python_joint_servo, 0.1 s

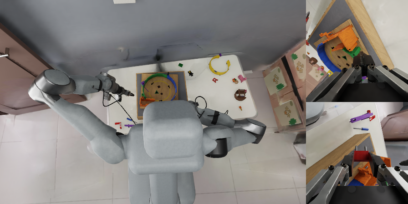R joints -48 34 -30 129 -42 5 -41, 232 32 148, 16 70 -70, 37 62 69, 32. L joints -63 -50 140 -107 58 -16 -20, 382 174 178, 5 -53 -85, 48 76 -44, 0. Camera -43 50 1316, 31 -1 -95, -5 -100 0
right.servo_j([-0.836, 0.589, -0.517, 2.260, -0.740, 0.082, -0.716])
right.gripper.move(0.032)
left.servo_j([-1.104, -0.869, 2.445, -1.872, 1.014, -0.286, -0.355])
left.gripper.move(0.000)

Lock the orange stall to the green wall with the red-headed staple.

right.servo_j([-0.756, 0.615, -0.528, 2.286, -0.794, 0.162, -0.789])
right.gripper.move(0.000)
